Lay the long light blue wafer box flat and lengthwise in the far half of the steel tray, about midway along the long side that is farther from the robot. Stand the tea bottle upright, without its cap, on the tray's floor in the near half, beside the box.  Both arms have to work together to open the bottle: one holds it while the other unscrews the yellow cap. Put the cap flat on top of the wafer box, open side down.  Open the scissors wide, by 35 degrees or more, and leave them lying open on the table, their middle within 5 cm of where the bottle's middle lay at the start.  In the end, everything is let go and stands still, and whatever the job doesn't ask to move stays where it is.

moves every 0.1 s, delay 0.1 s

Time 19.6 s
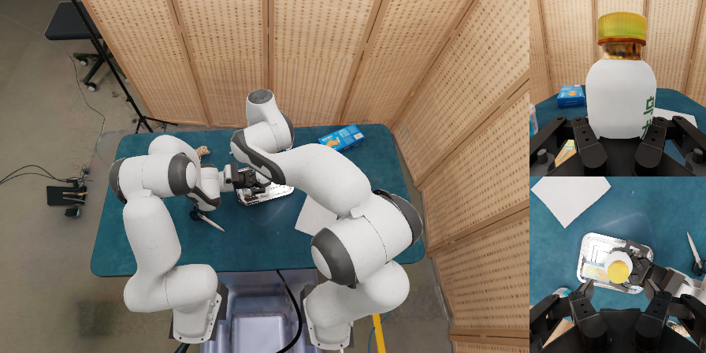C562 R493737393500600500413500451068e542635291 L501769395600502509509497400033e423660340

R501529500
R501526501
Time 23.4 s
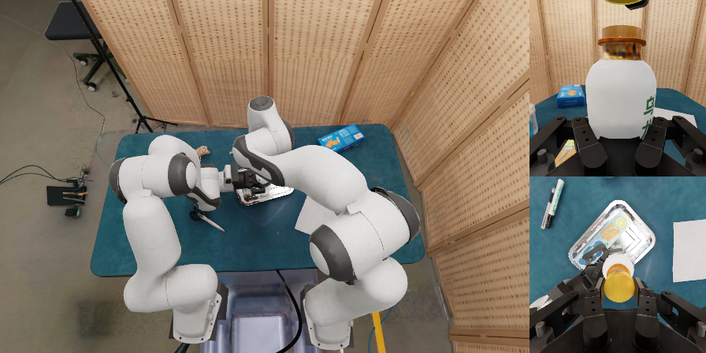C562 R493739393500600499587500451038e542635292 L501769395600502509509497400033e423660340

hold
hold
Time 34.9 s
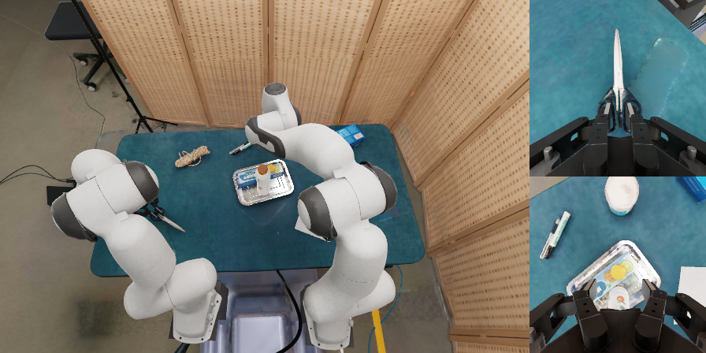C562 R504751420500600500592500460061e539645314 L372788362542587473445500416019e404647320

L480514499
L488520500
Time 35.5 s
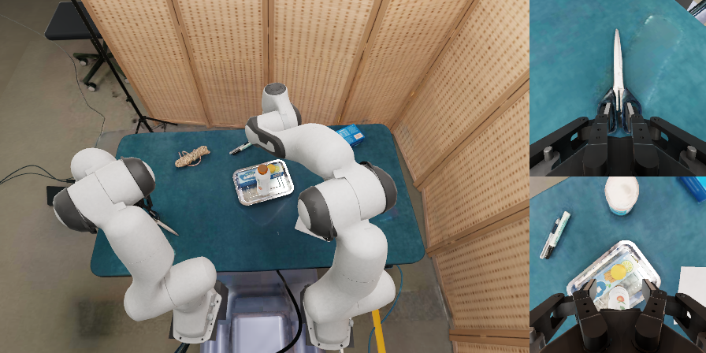C562 R504751420500600500592500460061e539645314 L367796362542586472445500417019e401652325

L500501501500500500517
L501501500500500500510
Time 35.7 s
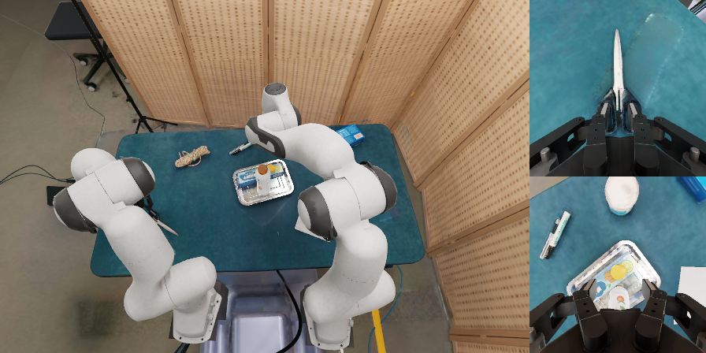C562 R504751420500600500592500460061e539645314 L367796362542587472445500417034e400652325

L501502500500500500516
L501503500500500500514
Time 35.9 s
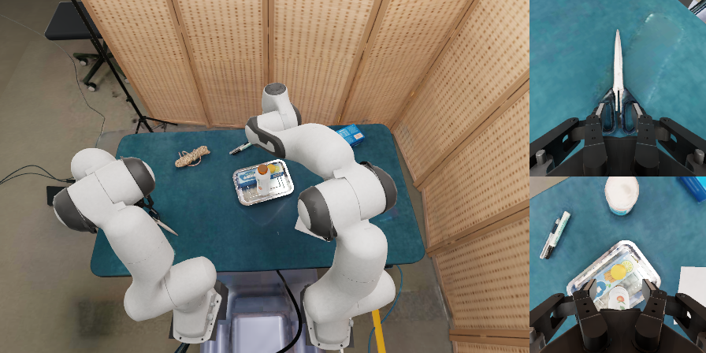C562 R504751420500600500592500460061e539645314 L367796362542586472445500417043e400652325

L502504499500500500524
L502505499500500500514
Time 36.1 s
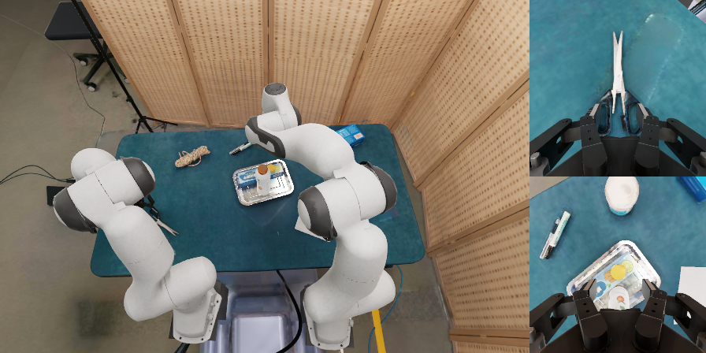C562 R504751420500600500592500460061e539645314 L368797361542586472445500417050e400652326

L502505499500500500522
L501505500501500500515
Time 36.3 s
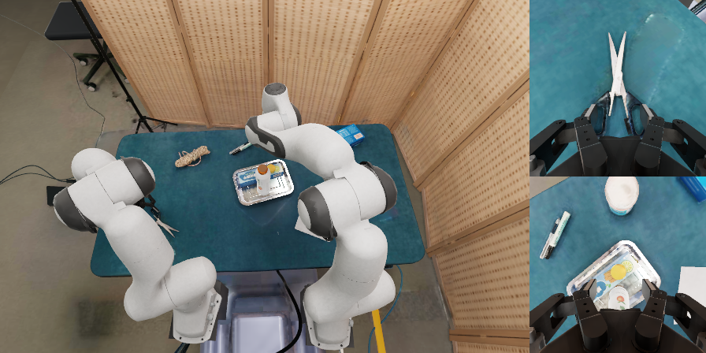C562 R504751420500600500592500460061e539645314 L368797361542586472445500417065e400652326

L501505500501500500517
L502505499500500500512
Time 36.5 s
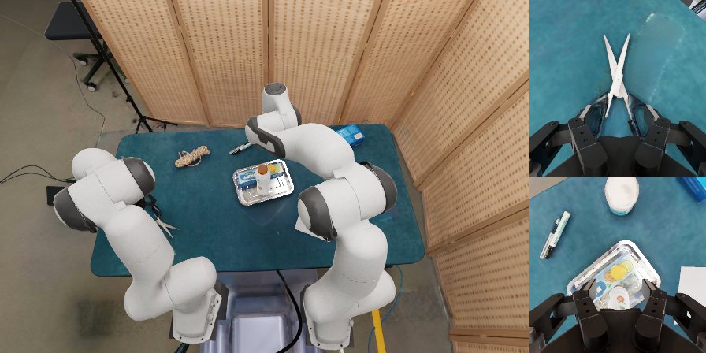C562 R504751420500600500592500460061e539645314 L368798361542587472445500417074e400653326

L501504500500500500508
L501504500
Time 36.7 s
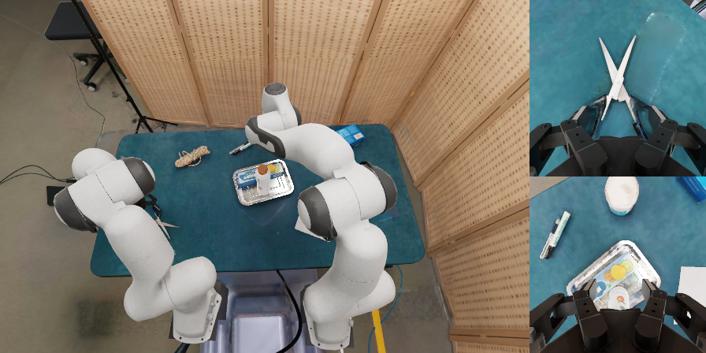C562 R504751420500600500592500460061e539645314 L369798361542586472445500417079e400653326

L500503500
L501503500
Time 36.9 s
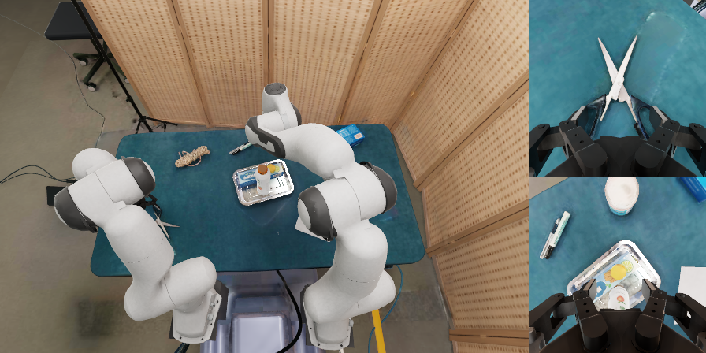C562 R504751420500600500592500460061e539645314 L369798361542586472445500417082e400653326

L500500501
L500497501
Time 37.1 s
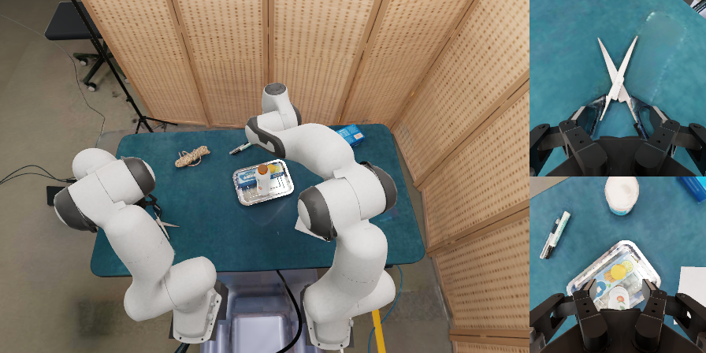C562 R504751420500600500592500460061e539645314 L369798361542586472445500417082e400653326

L498490502
L498484502
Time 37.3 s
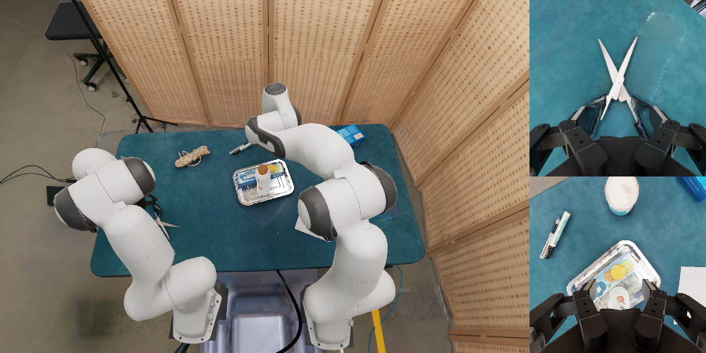C562 R504751420500600500592500460061e539645314 L368796362542587473445500417082e401652325

L495470502
L493461503
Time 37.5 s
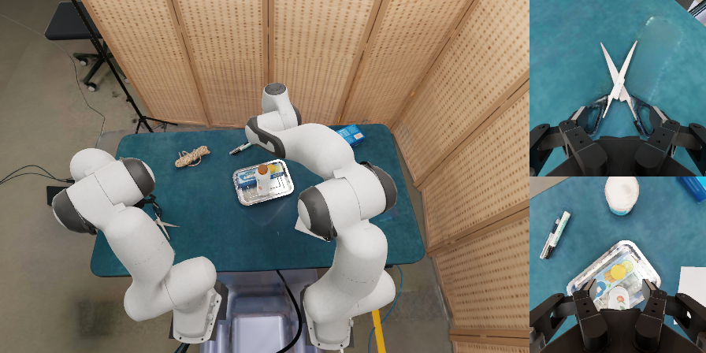C562 R504751420500600500592500460061e539645314 L367790362542587473445500417082e402649321

L492455504
L493457504
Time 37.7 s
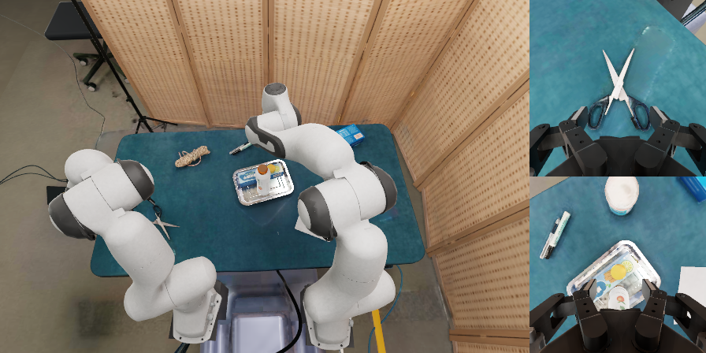C562 R504751420500600500592500460061e539645314 L365780363542587473445501417082e404646317

L497478502
L499495500
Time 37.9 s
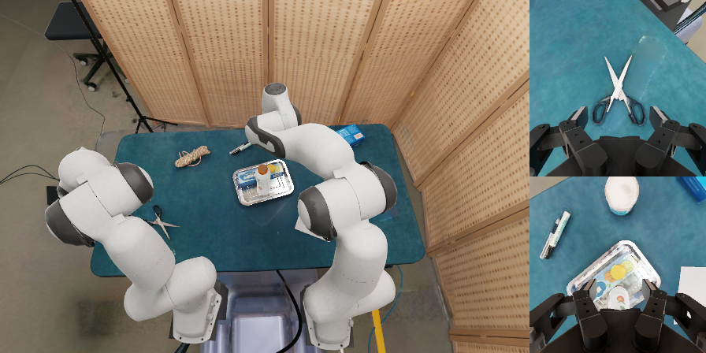C562 R504751420500600500592500460061e539645314 L365775364542587473445500417082e404645316

L500506499
L500504500
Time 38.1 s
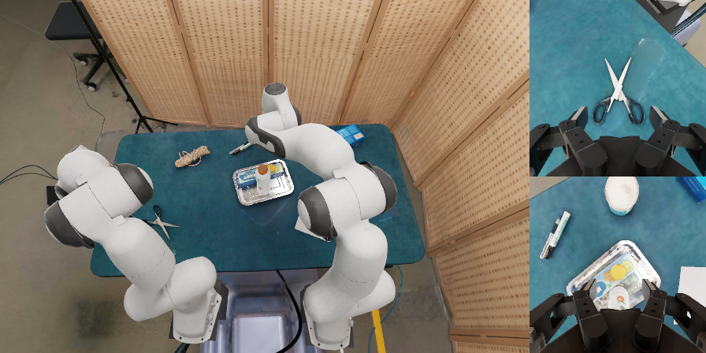C562 R504751420500600500592500460061e539645314 L365777363542586472445500417082e404645316

hold
hold
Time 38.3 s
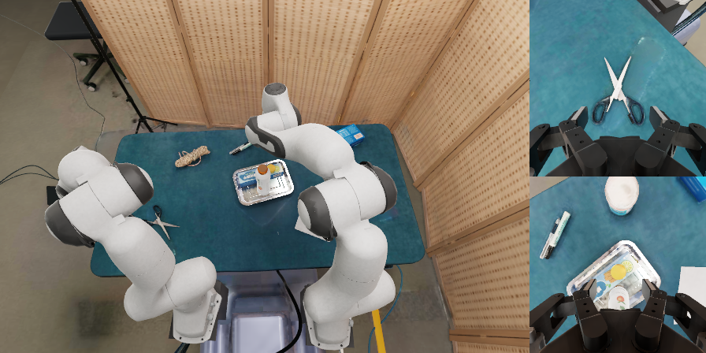C562 R504751420500600500592500460061e539645314 L365776363542587472445500417082e404645316

hold
hold
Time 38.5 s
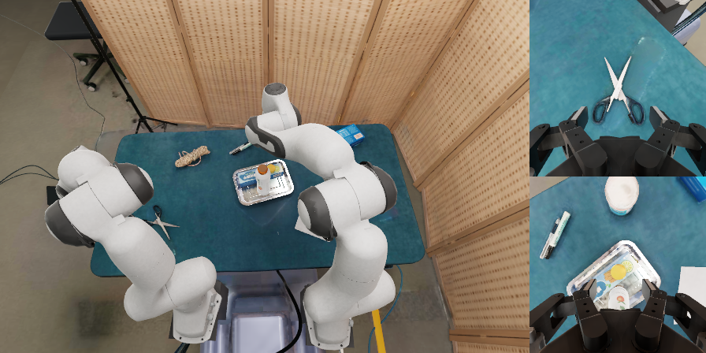C562 R504751420500600500592500460061e539645314 L365776363542586472445500417082e404645316

hold
hold
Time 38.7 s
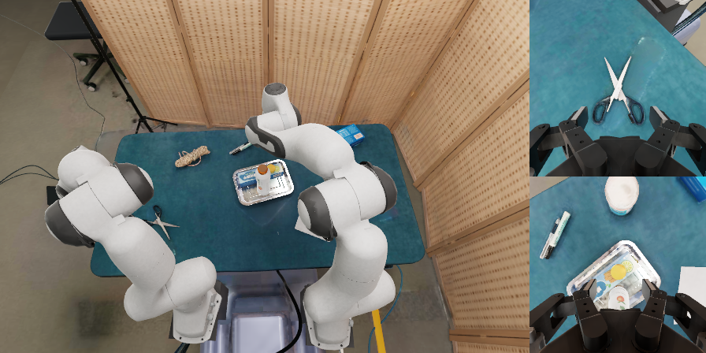C562 R504751420500600500592500460061e539645314 L365776363542586472445500417082e404645316

hold
hold
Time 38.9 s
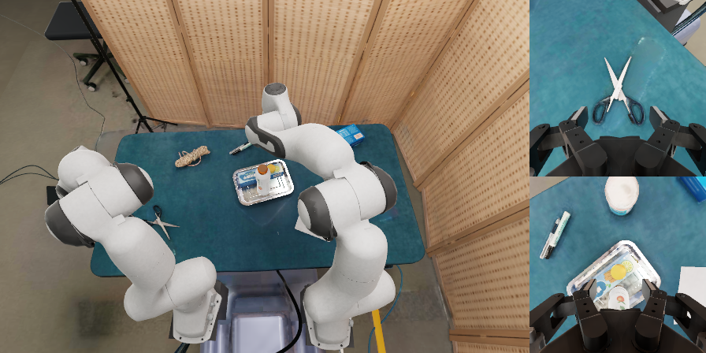C562 R504751420500600500592500460061e539645314 L365776363542586472445500417082e404645316

hold
hold
